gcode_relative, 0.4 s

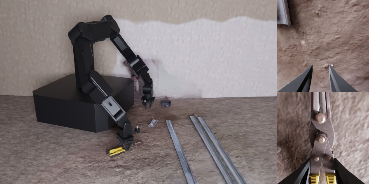R 372 -376 29, 2 5 -100, 81 -58 -1, 43. L 338 171 60, 0 7 -100, -100 -5 -1, 32. Camera 904 -1604 878, -32 88 -34, 94 34 0

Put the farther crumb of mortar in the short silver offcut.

T1 G91 G1 X-0.5 Y0.2 Z22.3 A0.0 B0.1 C0.7 S0.0
T2 G91 G1 X-17.6 Y23.8 Z-13.8 A2.9 B0.4 C1.2 S32.1
